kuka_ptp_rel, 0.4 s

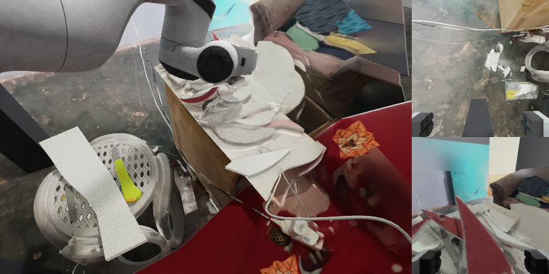R joints 1 72 27 -51 59 152 -57, 849 -75 148, 51 75 -43, 82 -57 -1, 78. L joints 0 -37 0 -159 -1 120 44, 329 334 311, -2 -1 -100, 1 -100 1, 78. Camera 536 -604 492, 27 57 -78, 90 -43 0

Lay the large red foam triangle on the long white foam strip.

R: PTP_REL {A1 2.13, A2 4.59, A3 -0.17, A4 7.99, A5 -2.03, A6 -2.95, A7 0.77}
R: GRIP(77.6)
